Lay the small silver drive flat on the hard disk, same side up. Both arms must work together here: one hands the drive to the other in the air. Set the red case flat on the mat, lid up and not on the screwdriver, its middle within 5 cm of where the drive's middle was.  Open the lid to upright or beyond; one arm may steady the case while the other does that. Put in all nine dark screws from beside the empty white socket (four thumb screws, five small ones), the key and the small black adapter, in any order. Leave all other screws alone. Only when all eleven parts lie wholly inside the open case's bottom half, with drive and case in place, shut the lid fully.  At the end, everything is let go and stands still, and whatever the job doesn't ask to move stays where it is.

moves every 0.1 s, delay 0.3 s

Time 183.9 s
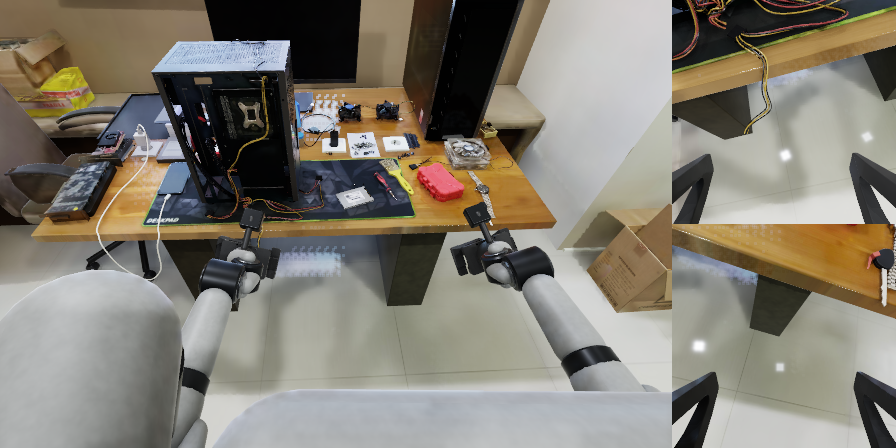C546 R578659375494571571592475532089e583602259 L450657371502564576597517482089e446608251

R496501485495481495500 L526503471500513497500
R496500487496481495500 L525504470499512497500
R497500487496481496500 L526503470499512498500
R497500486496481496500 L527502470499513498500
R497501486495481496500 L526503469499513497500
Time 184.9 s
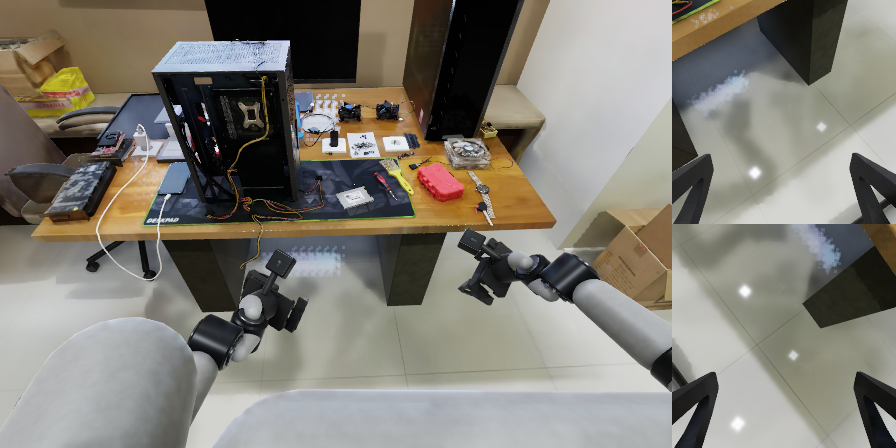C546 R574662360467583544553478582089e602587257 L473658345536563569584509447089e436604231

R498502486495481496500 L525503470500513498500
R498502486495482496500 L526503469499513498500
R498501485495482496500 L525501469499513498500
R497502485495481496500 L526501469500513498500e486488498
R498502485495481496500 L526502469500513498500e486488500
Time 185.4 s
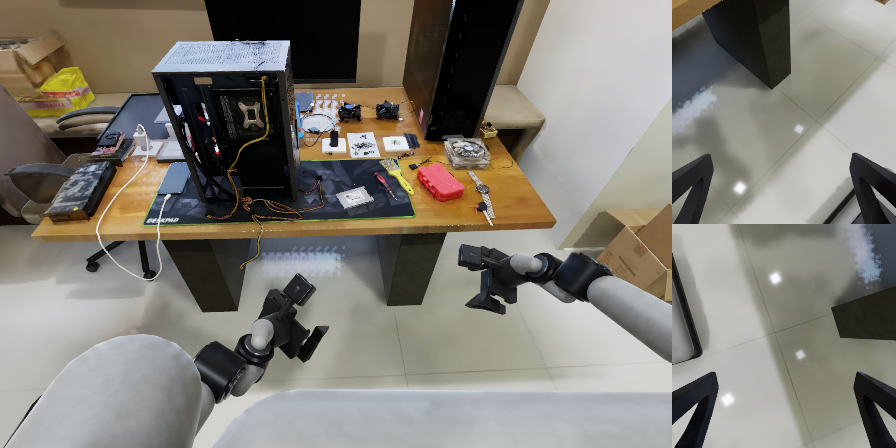C546 R573664351461589523521484597089e606581260 L487660330554561559571505430089e431600225

R498502485495481496500 L524502470500513498500
R496502485495481496500 L522500472501512498500
R497503485495481496500 L525500470500513498500
R496501492497489498500 L516501479499509499500
R496500494498490499500 L513500483500507499500e492494506
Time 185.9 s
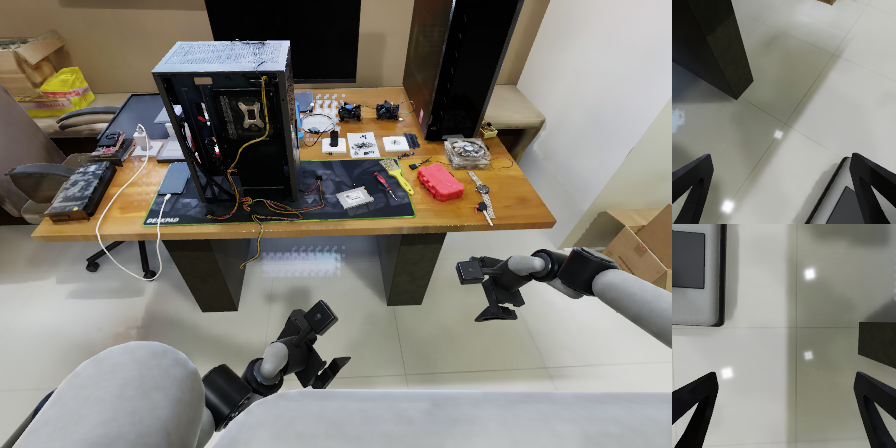C546 R572666344462593504491493599089e606578263 L498660318566558548557503418089e426596224

R496501491497488498500 L514500483501508499500e492493507
R496502490497488498500 L515500482500508499500
R496501495498493499500 L505502491500505500500
R498500499499497499500 L505501492500505500500
L507501489500505500500
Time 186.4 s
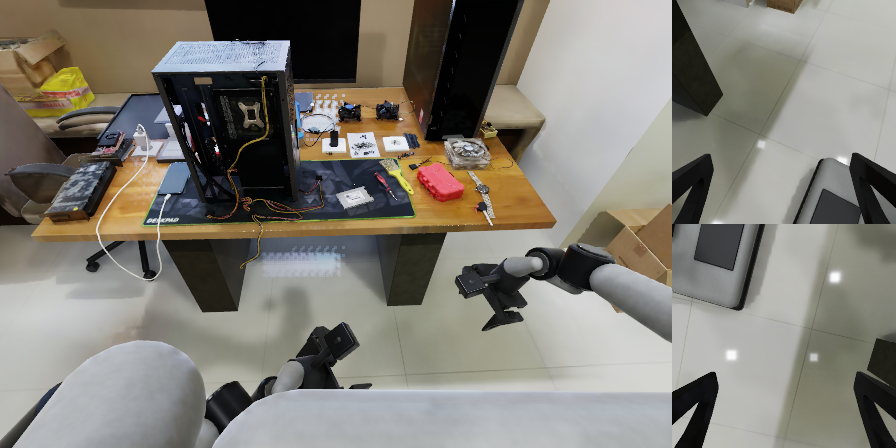C546 R571667338467594489469500595089e605577265 L508660307574556537545500410089e424594225

R497500500 L508501488500505499500
R498500499 L506501490500504499500e494495508
R498500499 L505502491500504500500e493494509
L502501494501503501500
L502499497501503500500
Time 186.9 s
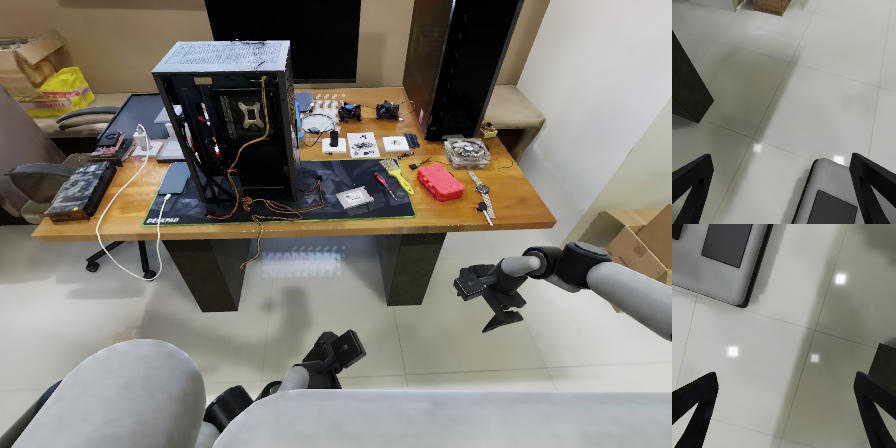C546 R571667338468594488467501594089e605577266 L511660304577554533539500408089e424594225

L504500494501503500500
L502501495
L501501496e497497504
L500501497
L499501499
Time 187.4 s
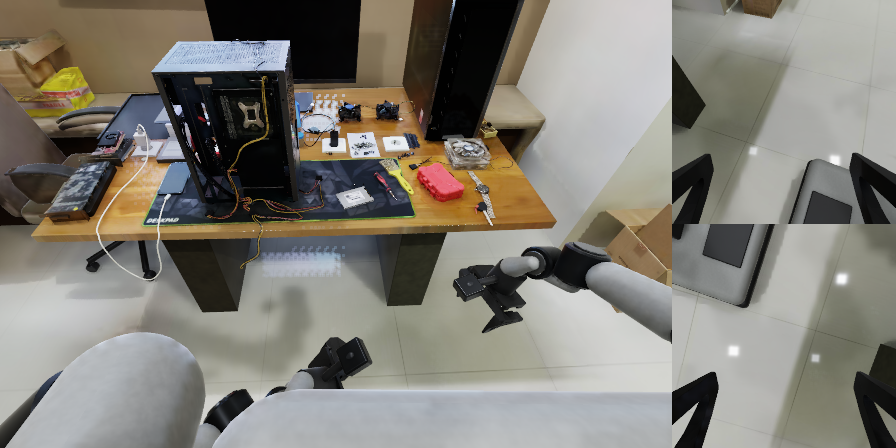C546 R571667338468594488467501594089e605577266 L513660301579554530536500407089e423593227

L498501500
L498501499
hold
hold
hold
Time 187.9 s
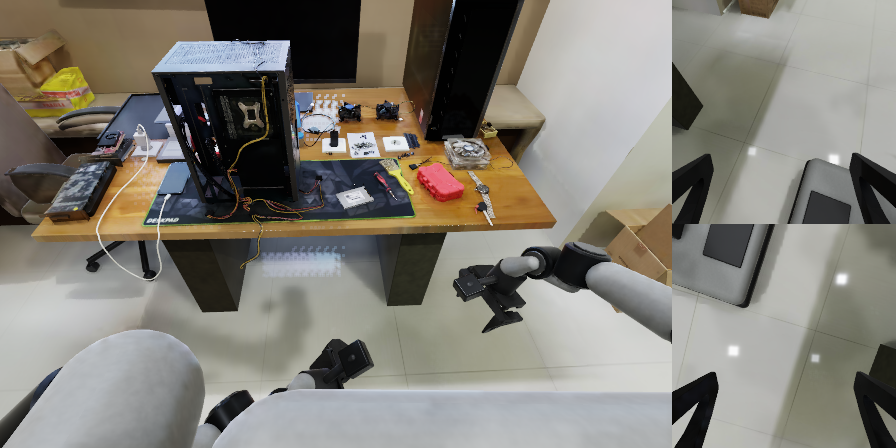C546 R571667338468594488466501594089e605577266 L513660300579554529535500406089e423592228

B504502500
B509504500
B514506500
B517508501
B518508501
B518508501
B518508501
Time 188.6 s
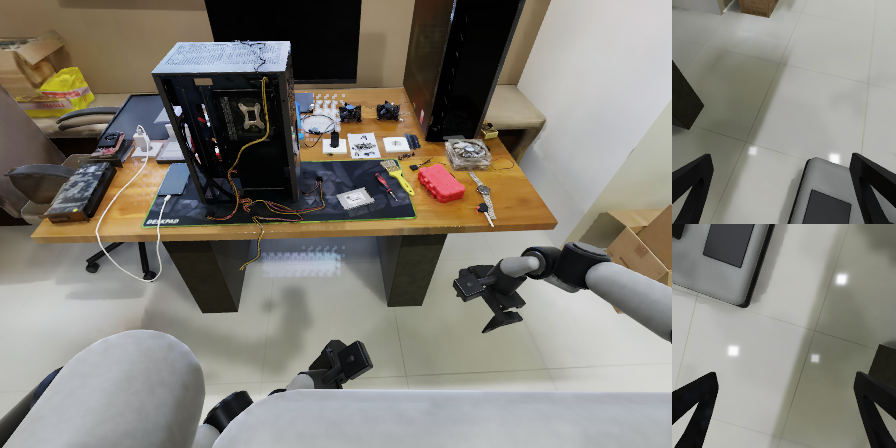C546 R570667339468594488466501594089e604577267 L513660301579554529535500406089e422592229

B518508501
B518509501
B518509501
B518509501
B518508501
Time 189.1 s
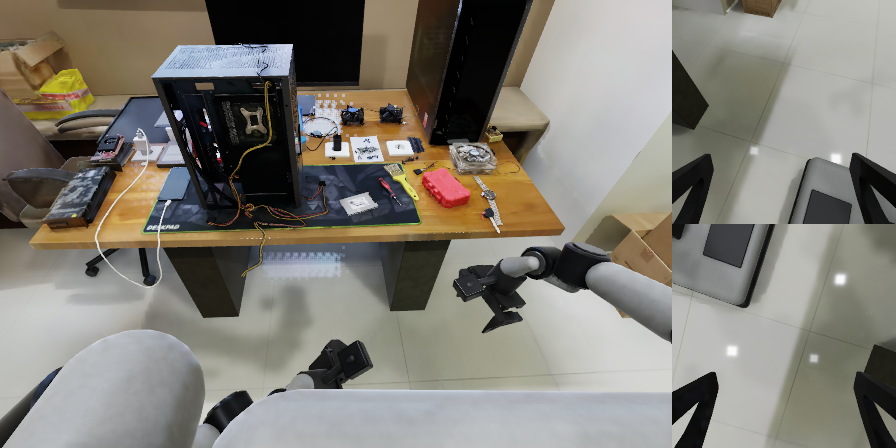C546 R574664342468594488467501594089e607574269 L515657304579554528534500406089e424589233

B517508501
B517508501
B517508501
B518508501
B518508501
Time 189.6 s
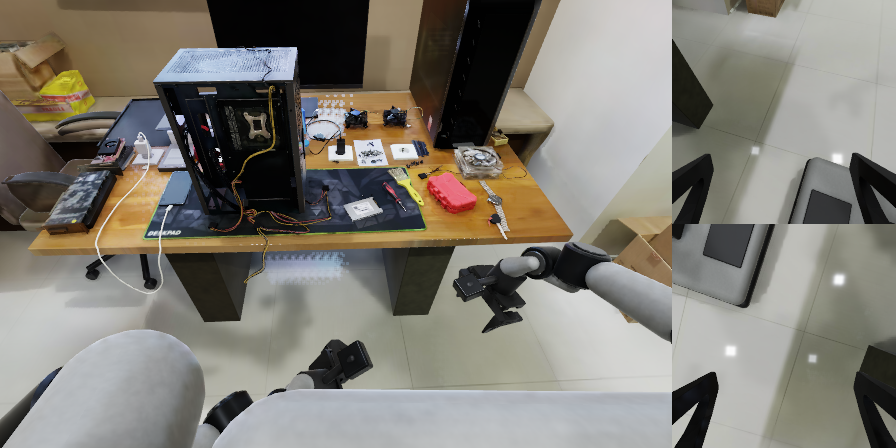C546 R575664344468594488467501594089e608574272 L517657307579554529534500406089e425589235

B518508501
B518509501
B518509501
B518509501
B518508501
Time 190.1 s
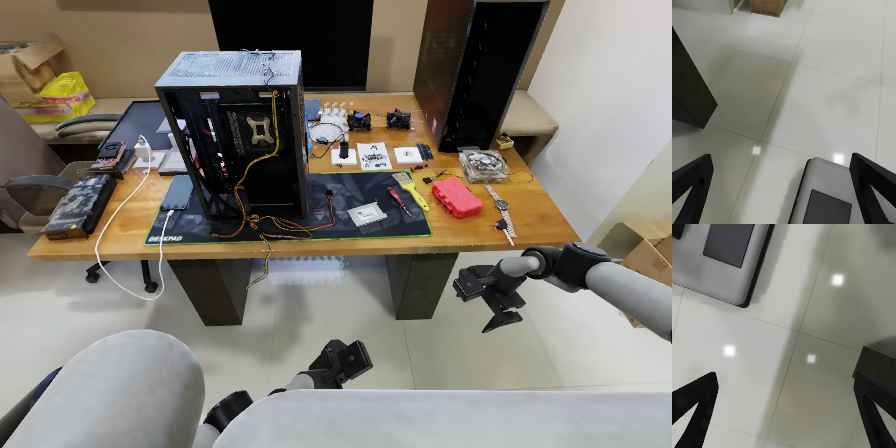C546 R570665342468594488468501595089e603576270 L512659305579554528533500406089e420591234

B518508501
B518508502
B518508501
B518508501
B518508501
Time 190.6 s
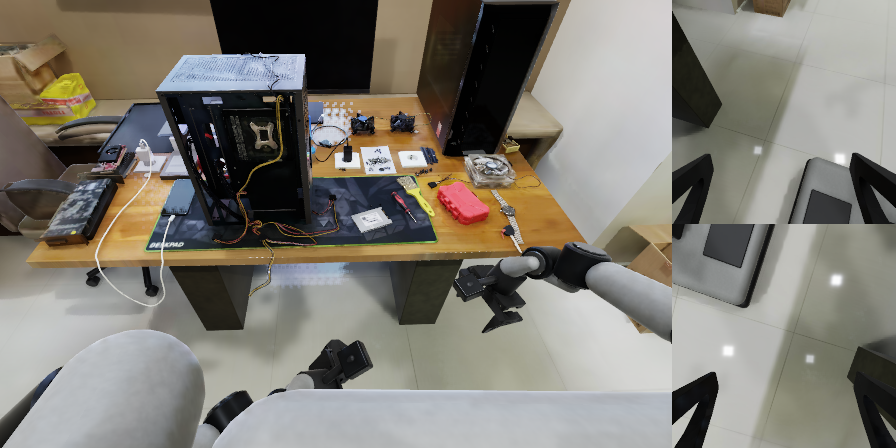C546 R578667338468594488467501594089e611577266 L520660301579554529534500406089e428592229

B518508502
B518509502
B518509501
B518509501
B518508501
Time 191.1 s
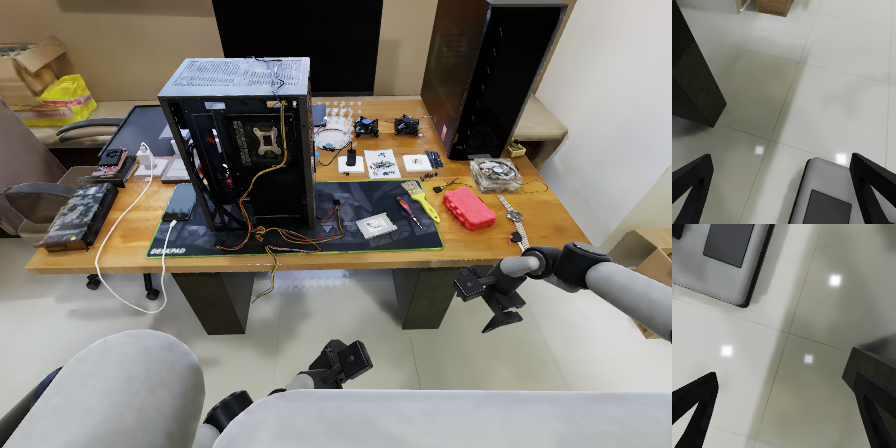C546 R573666340468594488466501594089e607576268 L516659302579554529535500406089e425591230

B518508501
B517508501
B517508501
B517508502
B518508501
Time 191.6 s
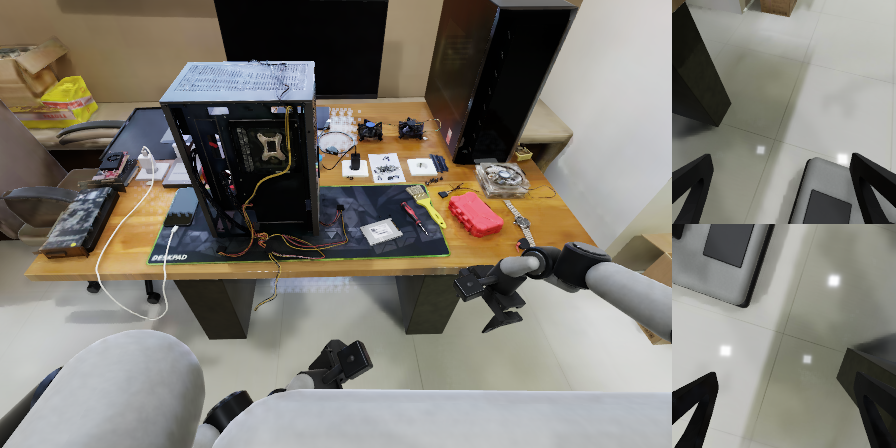C545 R574667343468594488467501595089e607577270 L516660306579554528533500406089e424592234

B518508501
B518509501
B518509501
B518509502
B518508502
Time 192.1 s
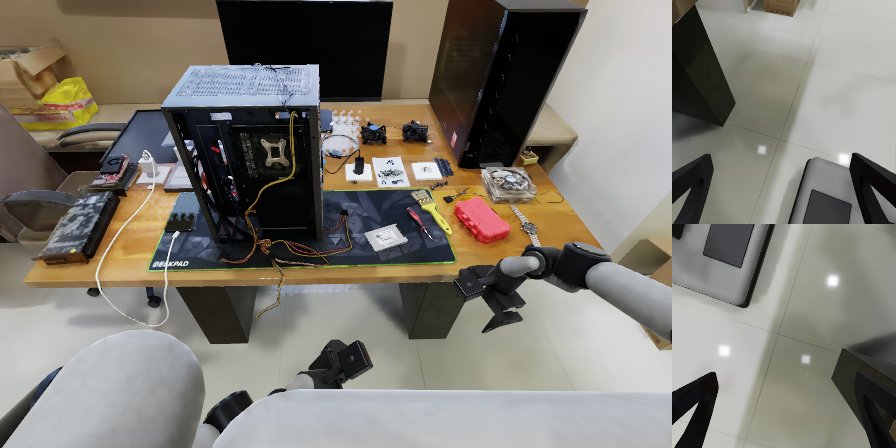C546 R575664344468594488466501594089e609575272 L517658306579554529534500406089e426590233

B518508501
B518508501
B518508501
B518508501
B518508501
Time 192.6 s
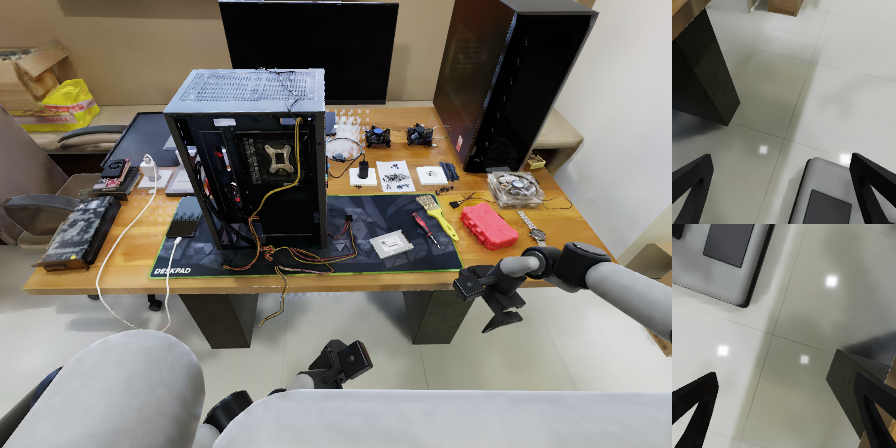C546 R573663344468594488467501594089e607574272 L515657306579554529534500406089e424588234

B518509501
B518509501
B518509502
B518508501
B518508501
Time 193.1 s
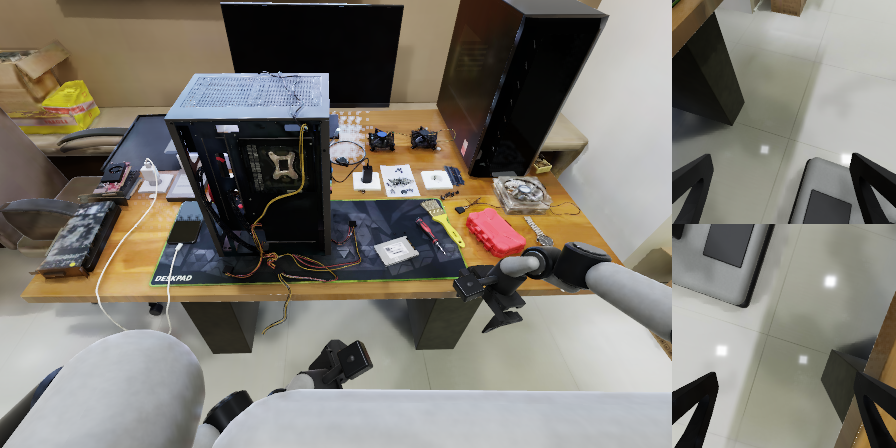C546 R575666340468594488467501594089e609576267 L517659302579554529534500406089e426591230

B518508501
B518508501
B518508501
B518508502
B518508502
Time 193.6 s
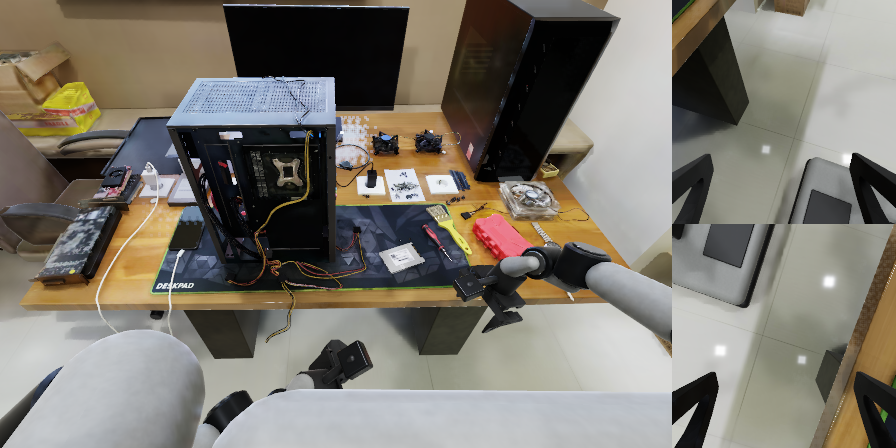C546 R575664343468594488467501594089e608574271 L517657305579554529534500406089e426589233

B517509501
B517509501
B517509501
B518508501
B518508501
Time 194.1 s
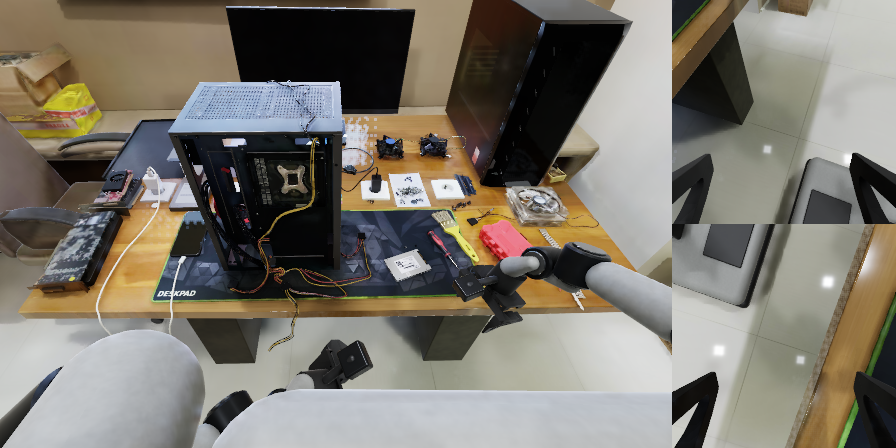C545 R578663344468594488468501595089e611573271 L520656307579554528533500406089e428588236

B518508501
B518508501
B518508502
B518508502
B518508501
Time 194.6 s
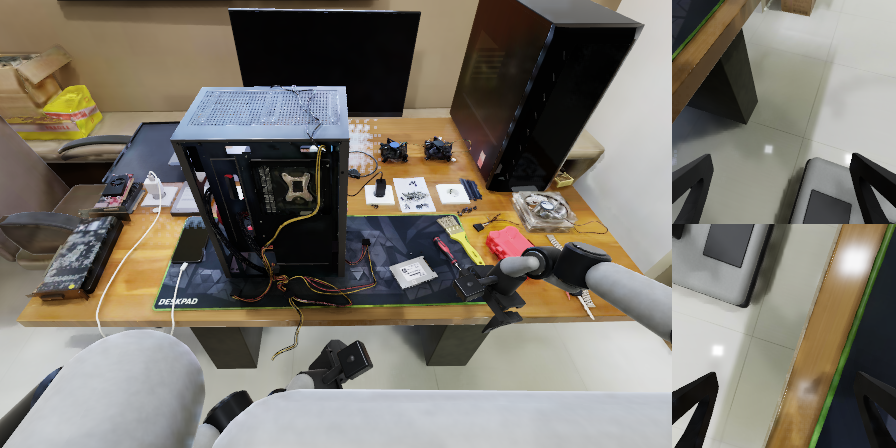C546 R574664342468594488467501594089e608574269 L517657304579554529534500406089e425589232

B518509501
B518509501
B518509501
B518508501
B518508501
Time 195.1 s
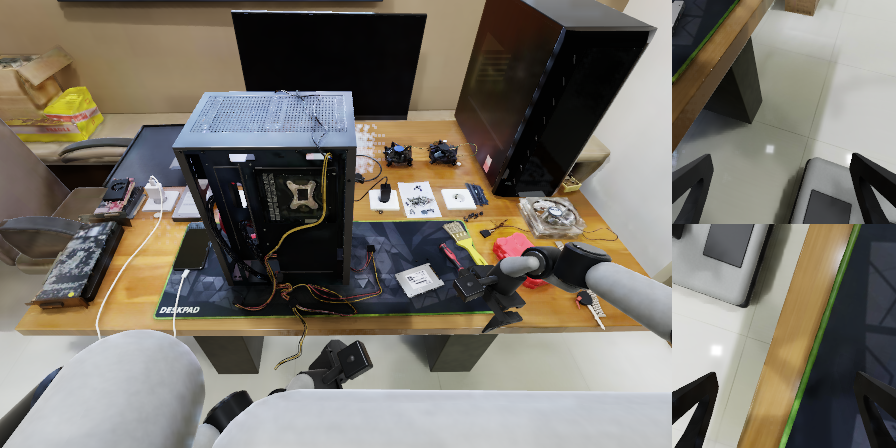C546 R576665343468594488467501594089e609575271 L518658305579554529534500406089e427590233

B518508501
B518508502
B518508502
B518508501
B518508501
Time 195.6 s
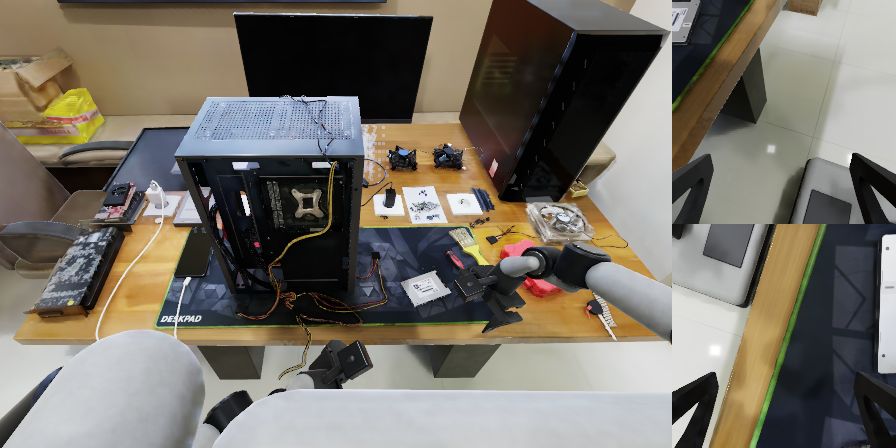C546 R573664340468594488467501595089e606574268 L515657303579554528533500406089e423589232

B518509501
B518509501
B518509501
B518508501
B518508502
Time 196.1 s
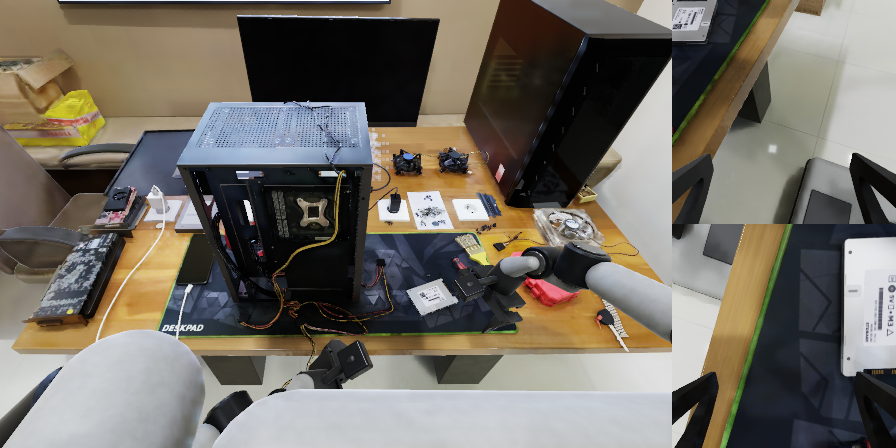C545 R574668345468594488467501594089e607578272 L516661307579554528534500406089e425593236

B518508502
B517508501
B517508501
B517508501
B518508501
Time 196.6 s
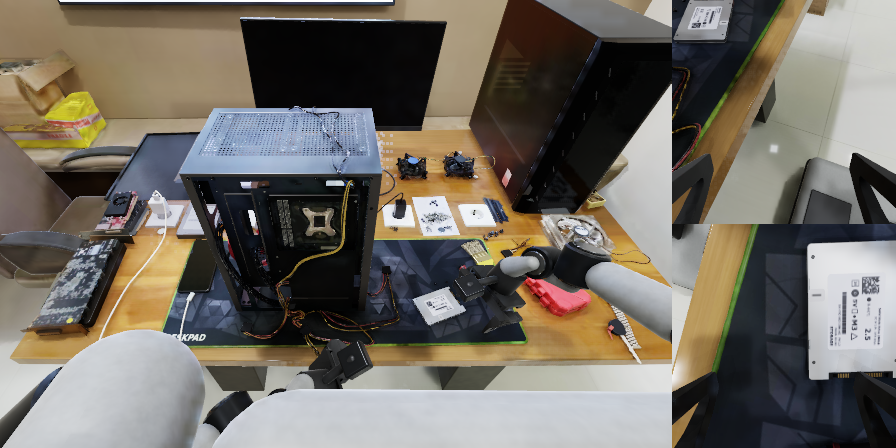C546 R574668340468594488467501595089e607578267 L516661303579554528533500406089e424593231

B518509501
B518509501
B518509501
B518508501
B518508501
